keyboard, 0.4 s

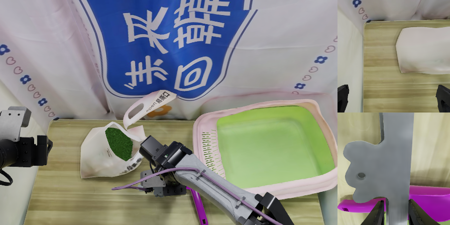R 13 836 172, 2 100 -4, -8 4 100, 23. L -347 614 225, 3 86 51, 100 -1 -4, 90. Camera 943, 0 89 46, 100 0 0

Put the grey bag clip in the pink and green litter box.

R> x23
